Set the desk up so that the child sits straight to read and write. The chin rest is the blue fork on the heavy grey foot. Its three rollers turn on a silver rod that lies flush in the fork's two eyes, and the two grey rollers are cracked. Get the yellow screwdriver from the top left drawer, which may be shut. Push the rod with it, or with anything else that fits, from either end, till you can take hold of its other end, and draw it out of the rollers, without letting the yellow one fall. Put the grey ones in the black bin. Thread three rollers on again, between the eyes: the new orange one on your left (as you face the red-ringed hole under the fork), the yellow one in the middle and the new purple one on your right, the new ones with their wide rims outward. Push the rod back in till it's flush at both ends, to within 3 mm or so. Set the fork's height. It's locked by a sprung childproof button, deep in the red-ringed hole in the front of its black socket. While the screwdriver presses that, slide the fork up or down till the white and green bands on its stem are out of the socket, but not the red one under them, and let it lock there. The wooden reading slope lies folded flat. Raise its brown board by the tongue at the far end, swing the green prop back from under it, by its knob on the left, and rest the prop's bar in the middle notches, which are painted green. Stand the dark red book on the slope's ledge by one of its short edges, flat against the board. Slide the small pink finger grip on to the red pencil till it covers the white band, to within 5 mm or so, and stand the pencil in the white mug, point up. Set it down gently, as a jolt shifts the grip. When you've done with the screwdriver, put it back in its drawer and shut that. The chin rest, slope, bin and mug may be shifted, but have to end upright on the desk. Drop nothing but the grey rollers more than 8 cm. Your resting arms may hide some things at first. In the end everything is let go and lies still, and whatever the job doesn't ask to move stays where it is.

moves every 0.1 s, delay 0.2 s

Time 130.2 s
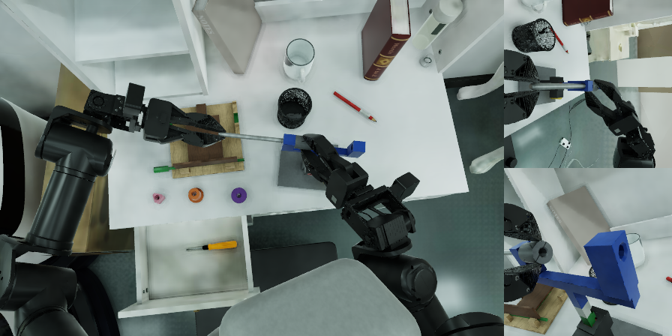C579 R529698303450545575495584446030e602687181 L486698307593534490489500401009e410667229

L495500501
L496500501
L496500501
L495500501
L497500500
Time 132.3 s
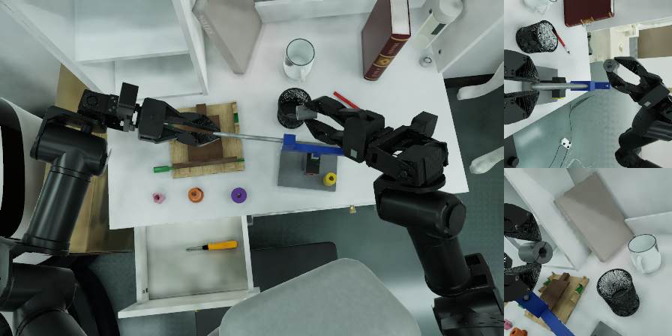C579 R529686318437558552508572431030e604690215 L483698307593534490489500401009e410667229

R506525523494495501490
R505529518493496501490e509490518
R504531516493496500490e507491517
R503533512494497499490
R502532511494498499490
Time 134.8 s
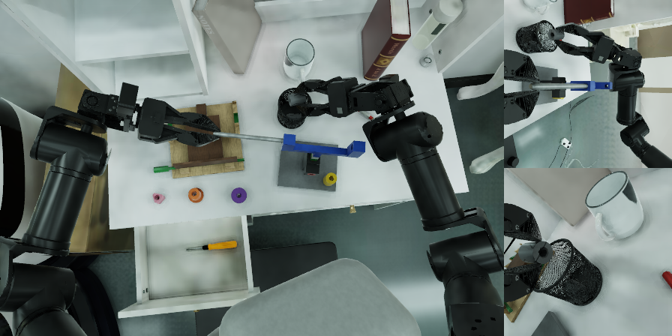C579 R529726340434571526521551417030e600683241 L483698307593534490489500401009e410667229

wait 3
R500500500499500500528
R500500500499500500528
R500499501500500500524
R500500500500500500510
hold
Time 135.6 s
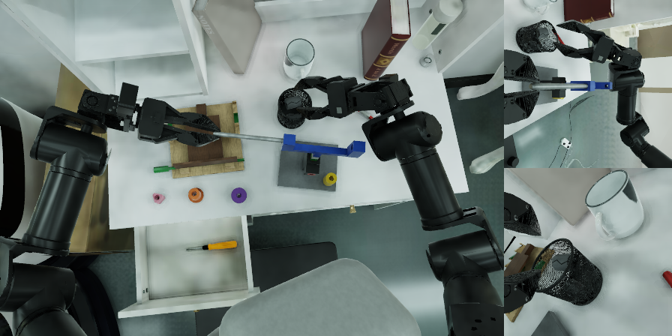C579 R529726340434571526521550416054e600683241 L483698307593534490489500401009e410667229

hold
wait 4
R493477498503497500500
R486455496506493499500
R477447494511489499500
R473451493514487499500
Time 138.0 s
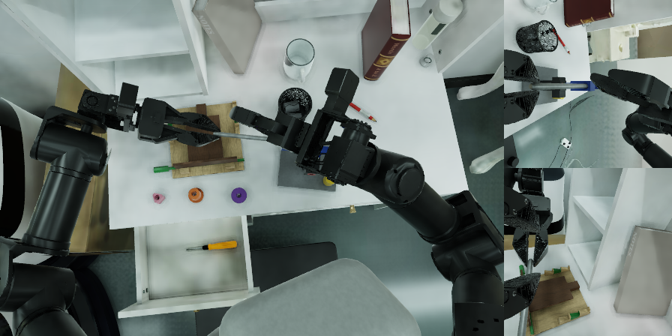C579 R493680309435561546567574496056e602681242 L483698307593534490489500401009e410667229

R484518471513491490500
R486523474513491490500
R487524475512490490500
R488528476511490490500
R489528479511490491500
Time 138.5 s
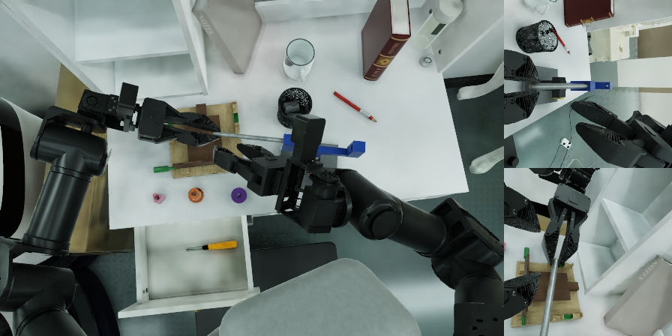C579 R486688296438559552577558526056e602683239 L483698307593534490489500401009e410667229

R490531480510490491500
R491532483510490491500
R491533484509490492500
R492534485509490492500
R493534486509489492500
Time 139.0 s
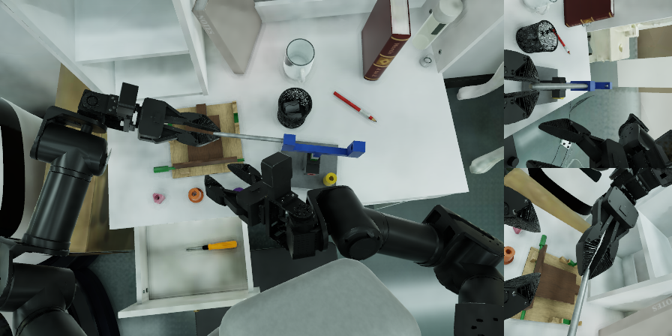C579 R480704286437557553577536552056e603683237 L483698307593534490489500401009e410667229

R493534486509489493500
R493534488509490493500e498504493
R493535487508490493500e497505493
R492534487508490494500
R493535488508489493500
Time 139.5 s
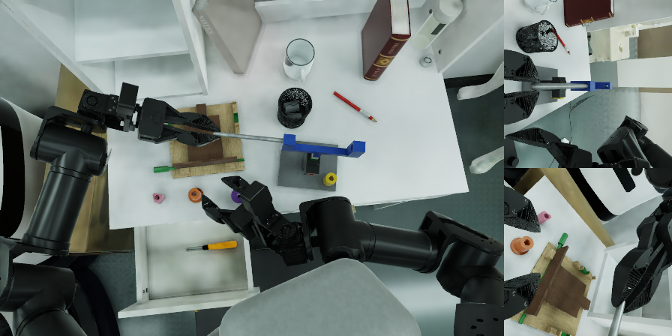C579 R476721279434556550568516571056e603684236 L483698307593534490489500401009e410667229

R496521493504494496500
R496517496504495497500
R494518497505494497500
R495521495504495496500
R497511498503497498500e496503497
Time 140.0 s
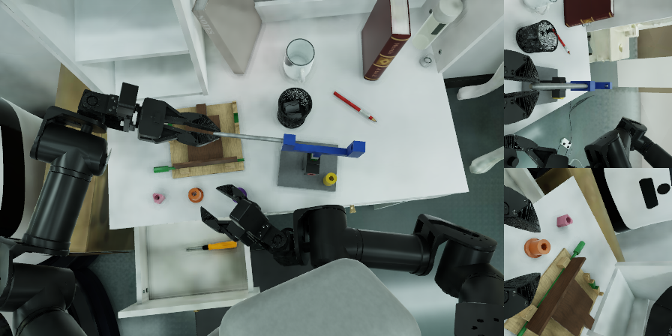C579 R473734275432556547558503581056e602685235 L483698307593534490489500401009e410667229

R496508501e495504496
R495509504
R495508505
R496507504
R497507502
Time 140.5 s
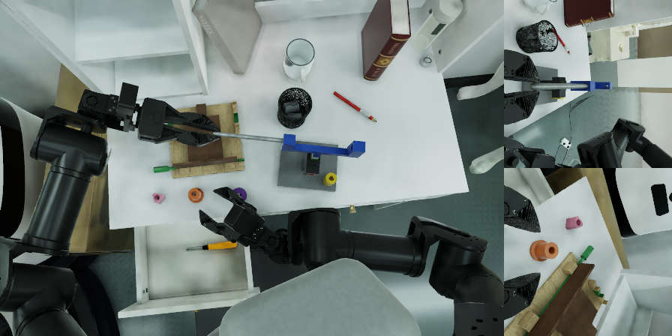C579 R471738275431556546556500583056e599686235 L483698307593534490489500401009e410667229

R497505501
R498505501
R497505502
R498505502
R498503501
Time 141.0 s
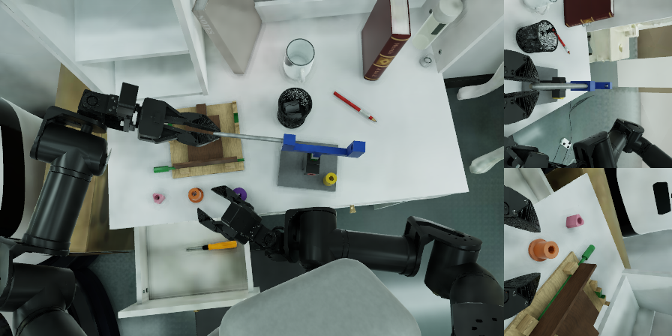C579 R469742276431556547556500583056e597687235 L483698307593534490489500401009e410667229

hold
hold
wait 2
R494505502
R489509505
R488509505
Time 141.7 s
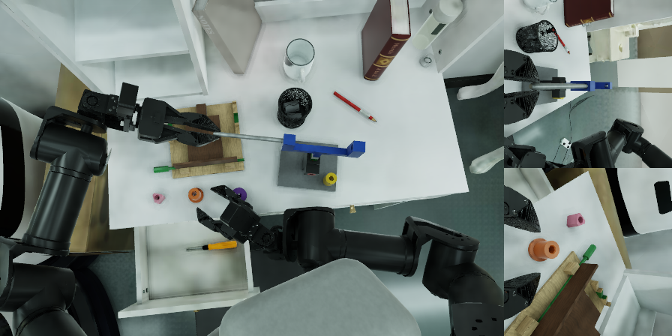C579 R468743277431556547556500583056e596687235 L483698307593534490489500401009e410667229

R494504504
R495503504
R495504505
R495504505
R496503505
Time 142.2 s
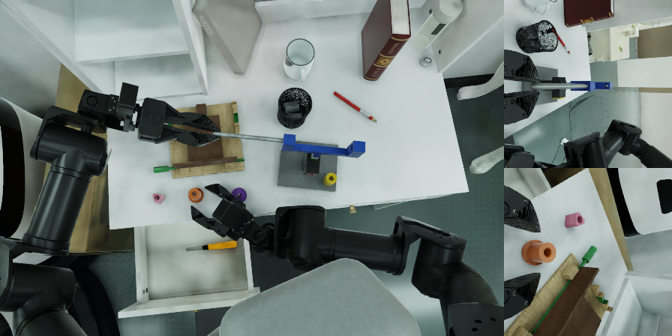C579 R464746278431556546556500583056e591688235 L483698307593534490489500401009e410667229

R496503504
R496502504
R496502504
R497502504
R498501502
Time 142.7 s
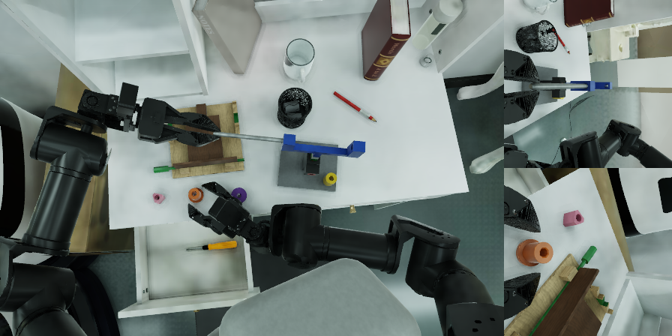C579 R462748280431556546556500583056e589689236 L483698307593534490489500401009e410667229

hold
hold
hold
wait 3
R500499501501500500460
R500500501500500500460
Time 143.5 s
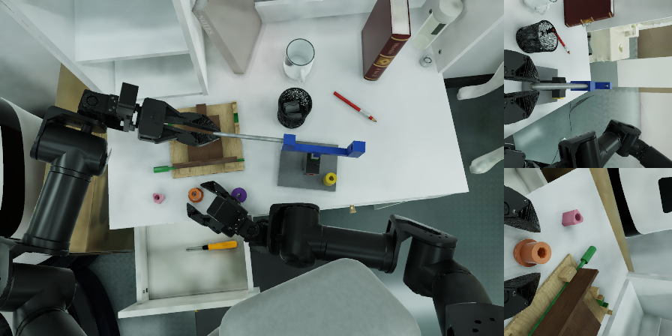C579 R461749280431556546556500583056e588689236 L483698307593534490489500401009e410667229

R501500500500500500460
R501500500500500500472
R501500500500500500472
R500500500500500500472
hold
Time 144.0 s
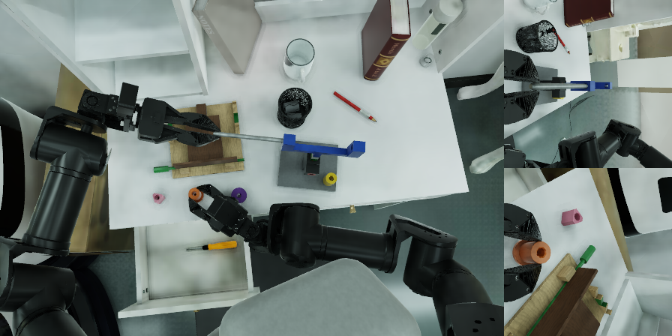C579 R461748281431555547556500583030e588689236 L483698307593534490489500401009e410667229

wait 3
R503479501497502501490
R507457501495504502490
R509454507493509506490
R514468508489512508490
R519481505487512507490
R519482506488513507490e507506478
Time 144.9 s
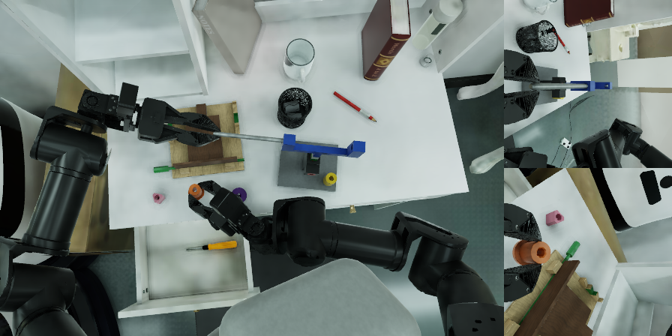C579 R464735281433557547563510577030e591688236 L483698307593534490489500401009e410667229

R518481506488513507490e505507476
R518482504487513508490
R518480506488514508490
R520482506488514507490
R520481506488513508490
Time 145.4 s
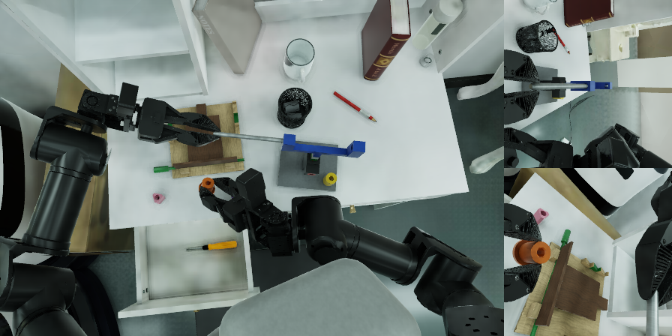C579 R473726284437560549576534555030e595691226 L483698307593534490489500401009e410667229

R522481507489513509490
R524482507490513509490
R524483506489513509490
R525483506489513510490
R526483506490513510490e505501475
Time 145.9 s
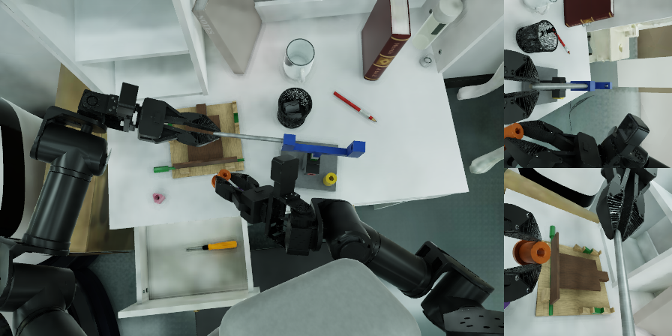C579 R485715287440562551579557524030e599691217 L483698307593534490489500401009e410667229

R528484506491513510490e506500473
R528483506491513512490
R530486505491512512490
R530487504492512512490
R531487503493513512490
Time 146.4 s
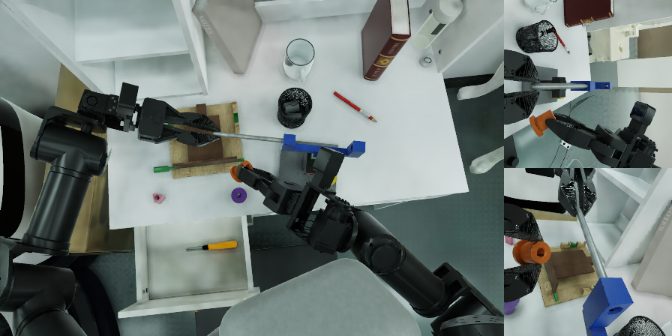C579 R499706291439559554567574495030e604690205 L483698307593534490489500401009e410667229

R530488502493513512490
R530489501493513512490
R530489500493513512490
R530489499493513512490e497492464
R529489500494513512490e492493464
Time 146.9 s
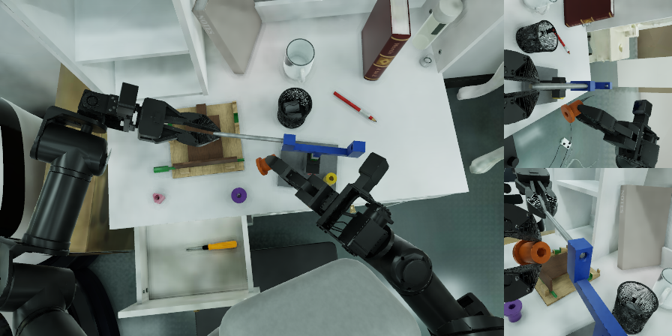C579 R512700292440553560548584473030e608687192 L483698307593534490489500401009e410667229

R530489500494514512490
R530489499494514512490
R529489498494514512490
R529489498494514512490
R526492502494514512490
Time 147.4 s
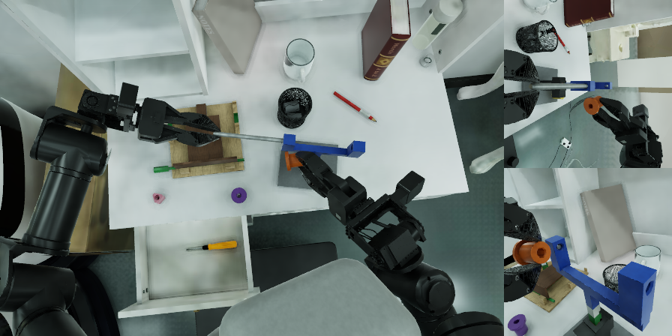C579 R527694293445548568519587455030e605683176 L483698307593534490489500401009e410667229

R524495506495514511490
R511503512497508507490
R499509514499502502490e502508514
R495509514e507508518
R495505507
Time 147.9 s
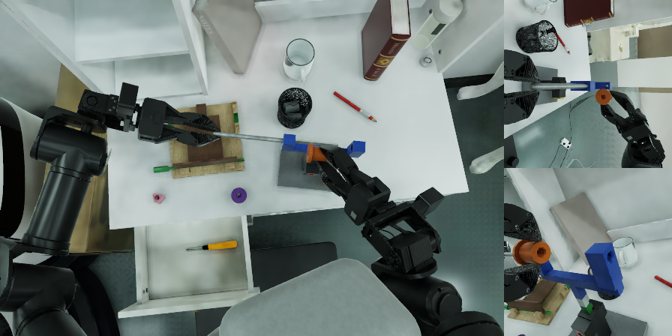C579 R537693297452545575495584446030e599682168 L483698307593534490489500401009e410667229

R496504506
R497505507
R497504507
R497503505e507501509
R497503504e508501508
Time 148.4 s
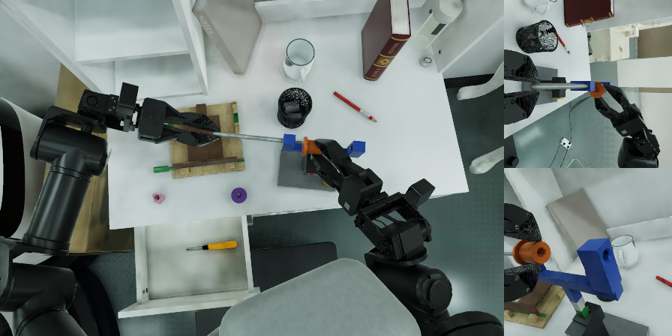C579 R535695300451545575495584446030e600685174 L483698307593534490489500401009e410667229

R496503504
R497503504
R498503504
R499502503
hold
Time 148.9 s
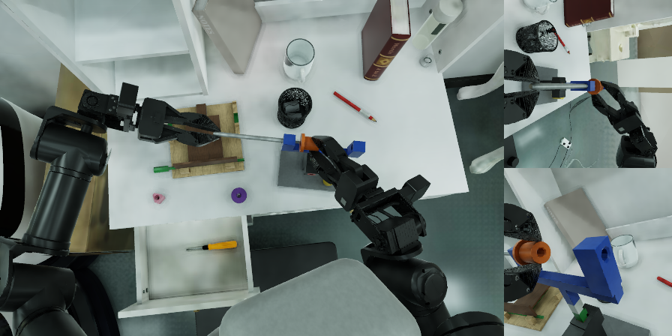C579 R534697302452545575495584446030e601686177 L483698307593534490489500401009e410667229

hold
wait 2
R494500500500501501490
R490500500
R490500500500501500490
R496500500
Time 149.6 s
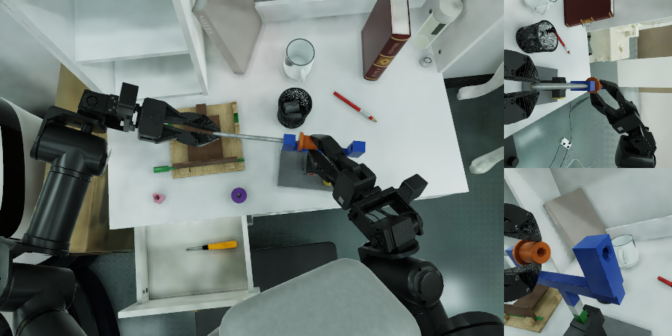C579 R532697303452545575494584446030e600687177 L483698307593534490489500401009e410667229

Re505499503
Re509499504 L504500500
L507500499
L508500499
L509500499
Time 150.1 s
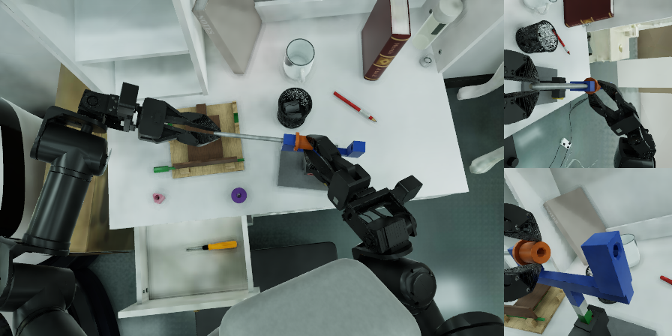C579 R531698303453545576494584446030e600687178 L484697307593534490489500401009e410667229

L509500499
L509500499
Re507499504 L508501499
Re507499504 L507501499
L506500499
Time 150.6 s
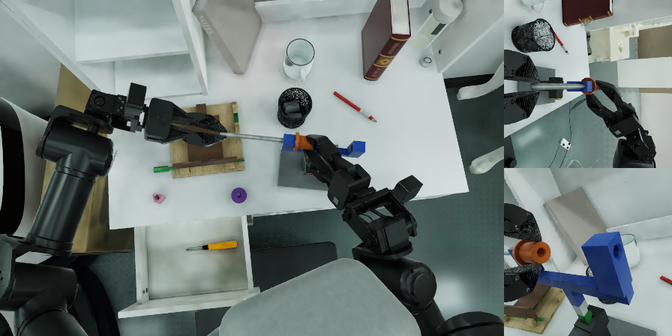C579 R531698303453545576494584446030e600687179 L488697307593534490489501401009e411667229

L506500499
L506500499
L506501499
L506501499
L506500499
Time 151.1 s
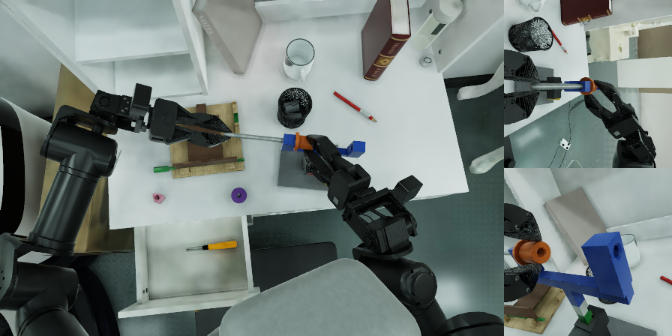C579 R531698303453545576494584446030e602687179 L490697307593534490489501401009e411668229

L505500499
L505500499
L506501499
L506501499
L506500499
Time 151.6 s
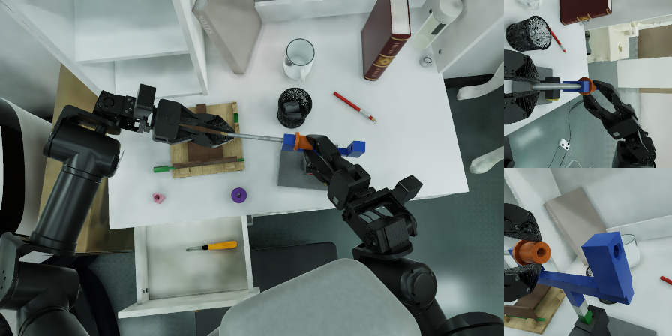C579 R531698303453545576494584446030e602687179 L492697307593534490489501401009e411668229

L505500499
L503500499
L502501499
hold
hold
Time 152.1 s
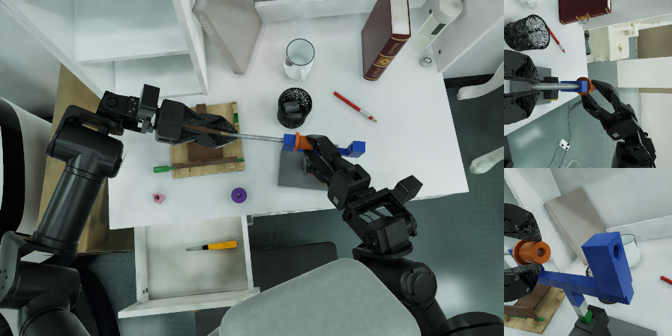C579 R531698303453545576494584446030e602687179 L493697306593534490489500401009e412668229

R500500500500500500524
R500500500500500500524
R500500500500500500521
R503501501500501500509
R503501501
R502501501
R502502501
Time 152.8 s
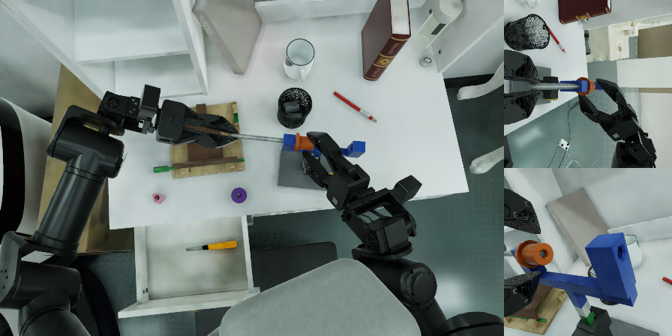C579 R530697303452544576494584447052e602686179 L493698306594534490489500401009e412668229

R502501501
R502501500
R502501500
R509495489
R515489479
R519497478502497493500
R519506480505495488500
R517514486506494485500e522477486
R513519491506493484500e518483493
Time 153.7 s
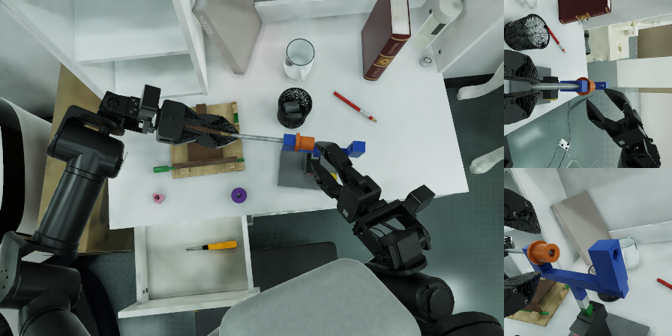C579 R536695295452544576503587451052e609679173 L493698306594534490489500401009e412668229

R514521494506494483500
R513521494506494483500
R512519493507493484500
R513519493507493484500
R513520493506493483500
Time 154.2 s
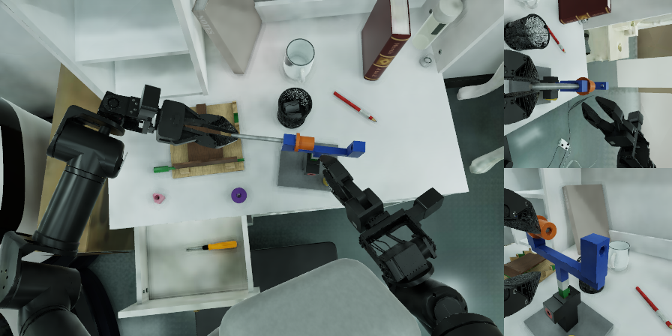C579 R541703291455547576534588466052e619670170 L493698306594534490489500401009e412668229

R512519494506493483500
R511518494507493484500
R511518493507493484500e505491496
R511519492506493484500e504492496
R512518494507494484500
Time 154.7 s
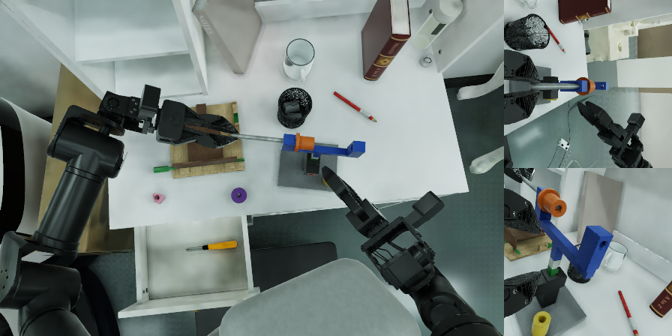C579 R545710288458548577559579483052e625664171 L493698306594534490489500401009e412668229

R512517494507493484500
R510518492506493484500
R510518492506493484500
R509518492506493484500
R510517492507493484500
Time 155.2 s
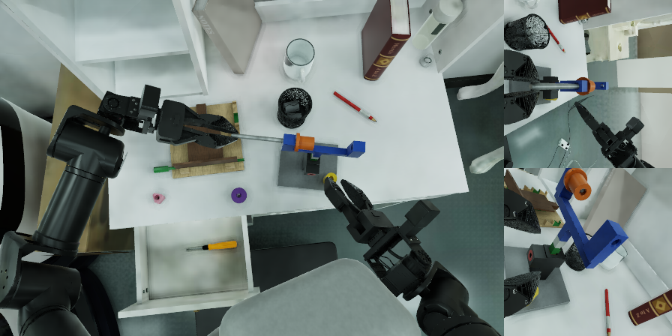C579 R550718285462549579581559502052e628661170 L493698306594534490489500401009e412668229

R509517492507492484500
R509518492506493484500
R509516493506493484500e499499498
R509516493506493484500e499499497
R510516494507493484500
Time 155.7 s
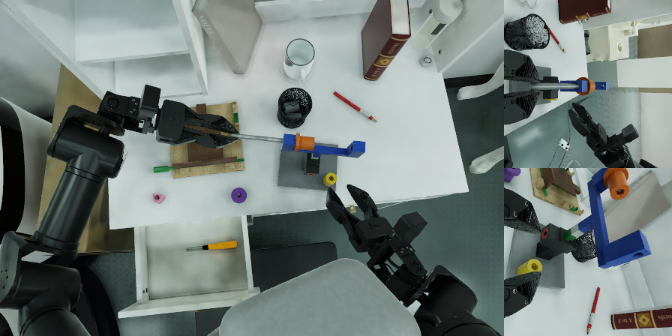C579 R554726282465548581592532521052e630658171 L493698306594534490489500401009e412668229

R509518494507493485500
R508519495506493485500
R505512498503496491500
R501509503501499497500
R499509506
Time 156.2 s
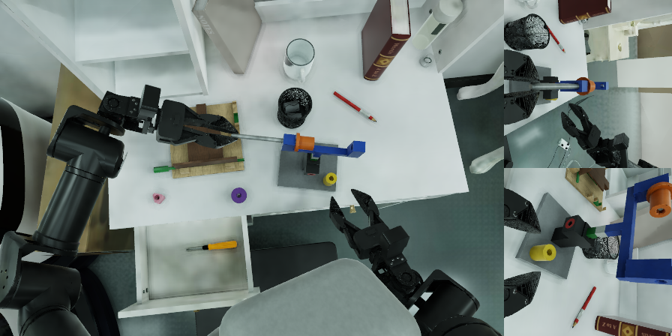C579 R558734279468547582594503535052e630659172 L493698306594534490489500401009e412668229

R499509506501500499500
R500506506
R500505504501500499500
R500505504
R500505503
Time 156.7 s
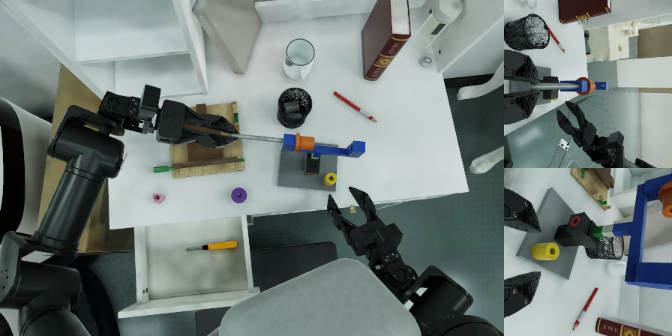C579 R557738282468547583593501536052e628662173 L493698306594534490489500401009e412668229

R500505504500499499500
R500505504
R501503503e495504498
Re496502496
R503500501
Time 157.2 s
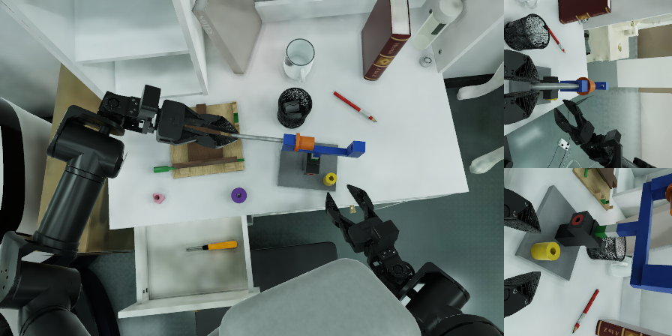C579 R557740283467547582593500537052e627664174 L493698306593534490489500401009e412668229

R503500501
R503500500
R502500500
R502500501
R502500501
R502500501
R502500501
R502500501
R502500501
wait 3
R497504506
R494507511
R493507512
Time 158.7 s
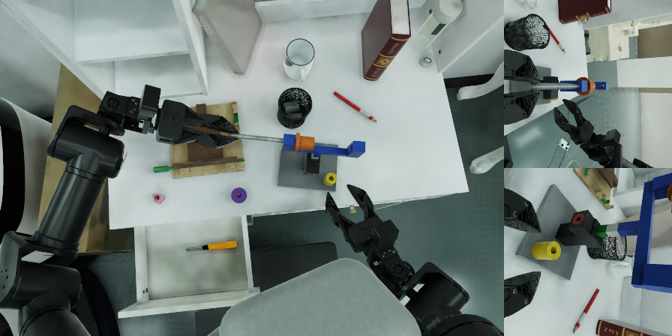C579 R557741284468547582593500536052e626665173 L493698306593534490489500401009e412668229

R495504507
R496504506
R496505506
R496504506
R496503504
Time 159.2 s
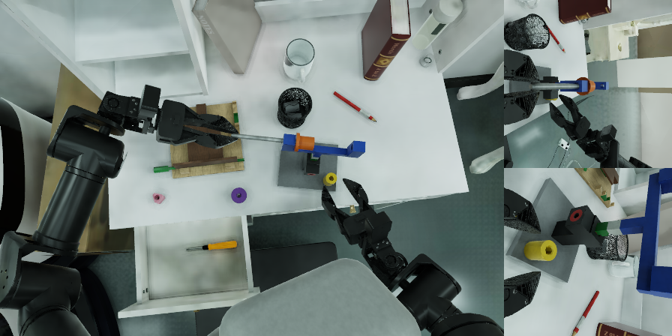C579 R555744289468547582593500536052e623670176 L493698306593534490489500401009e412668229

R497503504
R497503504
R497503504
R497503503
R498502501
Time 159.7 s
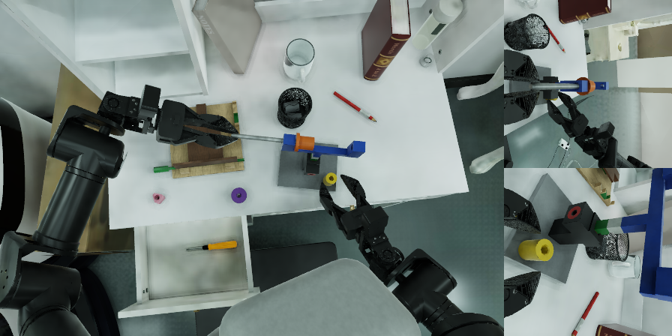C579 R554745291468547582593500536052e622672177 L493698306593534490489500401009e412668229

R498501500
R498501499
R498501499
hold
hold
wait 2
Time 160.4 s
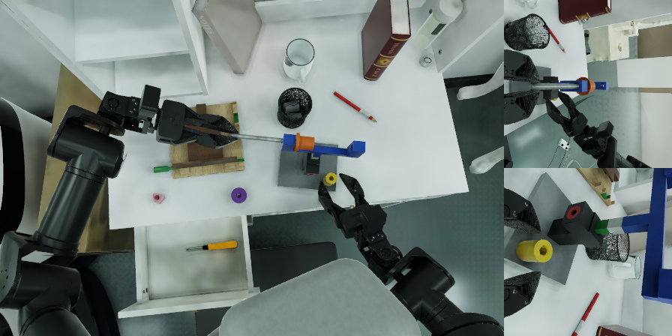C579 R553745292468547582593500536052e622673178 L493698306593534490489500401009e412668229

hold
R500500500500500500460
R500500500500500500460
R500500500500500500460
R500500500500500500472
R500500500500500500472
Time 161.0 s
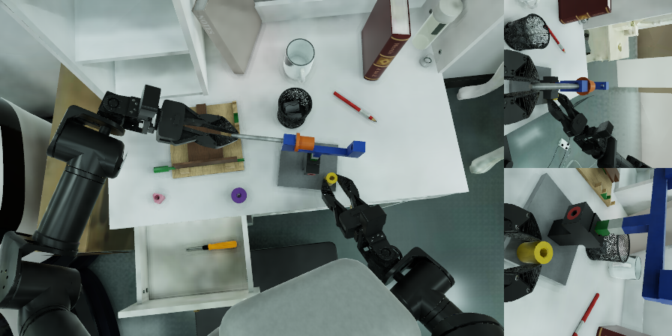C579 R553746291468547582593500536030e622673178 L493698306593534490489500401009e412668229

R500500500500500500472
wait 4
R500479499499502502490
R500458499498503505490
R500461500498505510490
R502479498496508513490
R503490496494509515490e489499481
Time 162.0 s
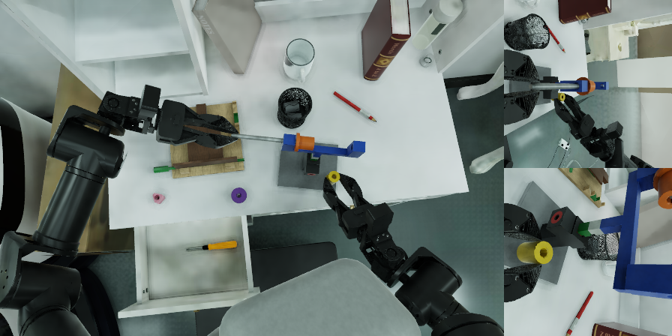C579 R553736291468547582594506533030e624670176 L493698306593534490489500401009e412668229

R502489498495509516490e487500482
R503490498494509515490
R502490497494508515490
R501490498495508515490
R501491497495508515490
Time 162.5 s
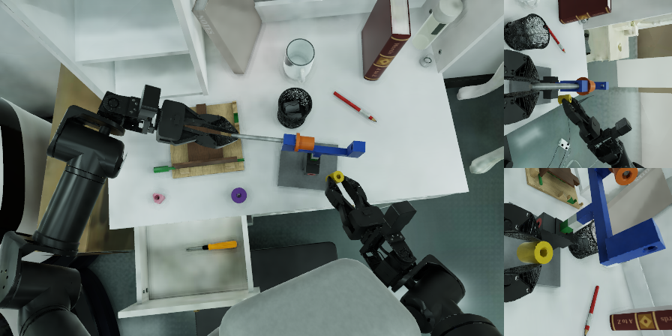C579 R553729289467547582591538515030e620668168 L493698306593534490489500401009e412668229

R500490498494508516490
R500489498494507516490
R500487499494507515490
R500487499494507515490e488500489
R498484500494507515490e487501489
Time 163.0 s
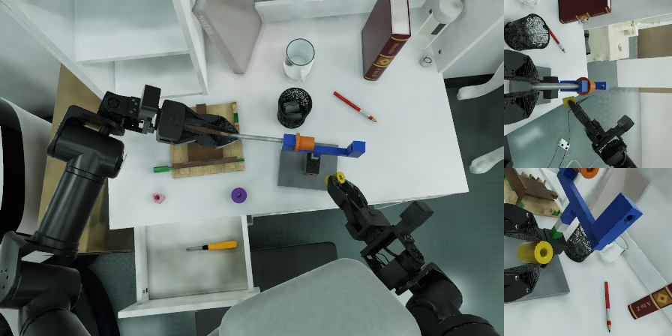C579 R552725288464547581579562499030e617667164 L493698306593534490489500401009e412668229

R499483501494508515490
R499480502494508515490
R498480502493508515490
R498477503493508515490
R497476503494508515490
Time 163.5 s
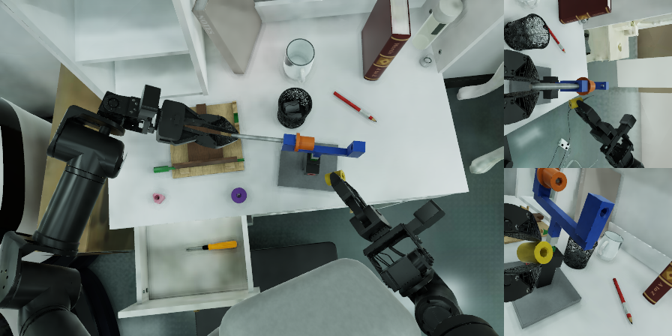C579 R550717288462547579557580480030e612668159 L493698306593534490489500401009e412668229

R497474503494508514490
R497474503493508514490
R497471505494509515490
R497471505494509515490
R495471504494509514490
